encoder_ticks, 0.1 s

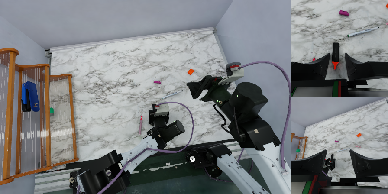R joints 6 51 46 -18 -5 20, 313 -243 246, 89 19 -41, 3 -93 -36, 85. L joints -71 121 70 -6 -53 -50, 262 -78 21, 86 -4 -50, -6 -100 -2, 53. Camera 149 -1 766, 27 -4 -96, -16 -99 0
2118,2624,2576,1840,1996,2281,85,1235,3427,2846,1982,1441,1484,53

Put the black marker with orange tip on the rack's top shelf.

2118,2624,2576,1840,1996,2281,85,1246,3441,2849,1986,1445,1489,52
